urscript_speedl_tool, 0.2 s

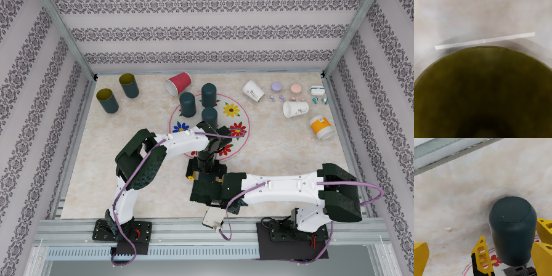R 27 855 255, -10 95 28, -93 -19 30, 87. L -12 924 346, 3 96 -28, 99 -7 -13, 92. Camera 955, -1 87 50, 100 1 0

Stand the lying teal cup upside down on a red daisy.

speedl(in_tool([0.034, 0.046, 0.046, 0.06, -0.17, -0.27]), a=5) # right
rq_move(17) # right
speedl(in_tool([-0.029, 0.002, -0.121, 0.02, 0.41, -0.03]), a=5) # left
rq_move(0) # left
